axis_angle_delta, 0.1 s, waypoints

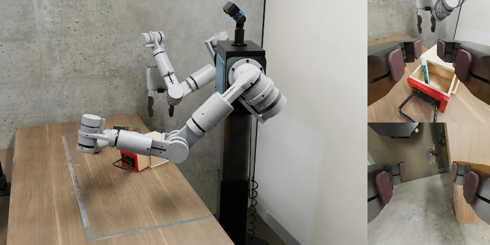R 352 -439 90, 1 0 -100, 100 -1 1, 101. L 491 49 181, -30 -93 -22, -95 31 -3, 42. Base. Camera 366 1844 873, -6 -94 -34, -100 6 0

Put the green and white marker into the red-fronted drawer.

right position: -0.1 0.1 0.0; rotation: 0.62 0.71 -0.35 0.1
left position: 0.0 0.1 0.2; rotation: 0.22 0.01 0.98 0.2; gripper: 4.1
base: 0.0 0.0 0.0
